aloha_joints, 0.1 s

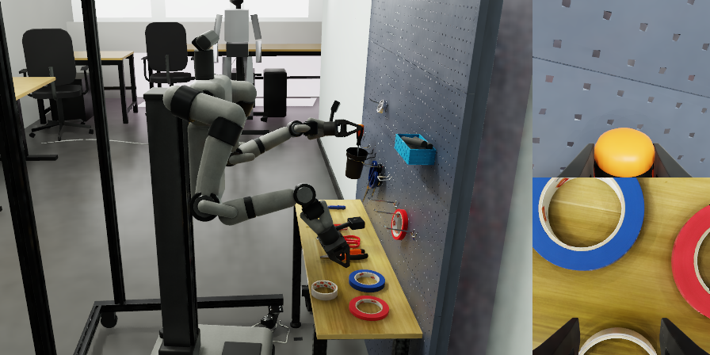R joints 16 25 1 -128 1 72 -22, 477 -232 111, 48 14 -87, 27 -96 -1, 41. L joints 18 17 36 -124 43 25 -24, 558 386 360, 99 -11 7, -13 -94 31, 29. Torso joints 640. Base. Camera 354 -1697 907, -7 94 -34, 100 8 0
[0.320, 0.302, 0.625, -2.163, 0.751, 0.429, -0.423, 0.32, 0.284, 0.443, 0.024, -2.226, 0.017, 1.262, -0.379, 0.46, 0.640, 0.000, 0.000, 0.000]

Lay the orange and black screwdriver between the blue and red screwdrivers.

[0.285, 0.311, 0.667, -2.221, 0.796, 0.526, -0.381, 0.00, 0.284, 0.443, 0.024, -2.226, 0.017, 1.262, -0.379, 0.47, 0.640, 0.000, 0.000, 0.000]
